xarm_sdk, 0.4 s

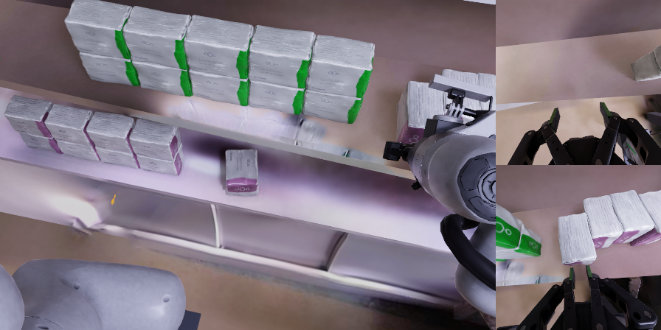R 342 -139 370, 61 0 -79, 0 -100 0, 30. L 347 658 404, 48 0 -88, 2 -100 1, 88. Camera -120 53 1046, 49 10 -87, 21 -98 0
right.set_servo_cartesian([341.6, -138.6, 370.0, -179.7, -37.4, 0.0])
right.set_gripper_position(291)
left.set_servo_cartesian([347.2, 658.3, 404.1, 179.4, -28.6, 1.2])
left.set_gripper_position(850)

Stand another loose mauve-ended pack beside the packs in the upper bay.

right.set_servo_cartesian([363.7, -138.1, 370.0, -179.7, -37.4, 0.0])
right.set_gripper_position(275)
